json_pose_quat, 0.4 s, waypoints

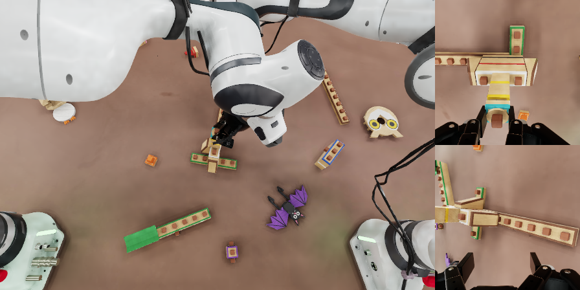R 453 -74 119, -60 10 -79, 80 4 -60, 78. L 285 -16 181, 6 38 -92, -99 16 0, 31. Camera 5 1 790, 37 -2 -93, 2 -100 3
{"right": {"position": [0.453, -0.074, 0.119], "rotation": [0.263, -0.666, -0.672, 0.188], "gripper": 0.078}, "left": {"position": [0.285, -0.016, 0.181], "rotation": [0.147, -0.637, 0.746, 0.127], "gripper": 0.031}}

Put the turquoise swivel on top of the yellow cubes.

{"right": {"gripper": 0.079}, "left": {"position": [0.284, -0.015, 0.166], "rotation": [0.144, -0.638, 0.745, 0.132], "gripper": 0.000}}
